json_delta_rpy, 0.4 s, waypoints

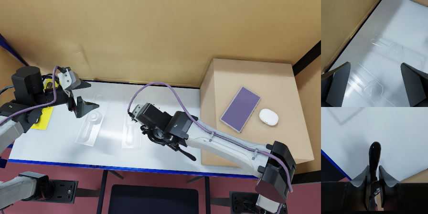R 216 -12 110, 27 29 -92, 87 -48 10, 15. L 321 243 202, 48 -81 -35, -87 -50 -3, 87. Camera 1 -5 860, 40 0 -91, 6 -100 3

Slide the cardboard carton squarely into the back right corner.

{"right": {"position": {"x": 10.1, "y": -8.8, "z": -68.7}, "rotation": {"roll": -0.6, "pitch": 6.2, "yaw": -1.3}, "grip": 0.00}, "left": {"position": {"x": -16.7, "y": 6.9, "z": -11.6}, "rotation": {"roll": 0.2, "pitch": 2.4, "yaw": -1.3}}}
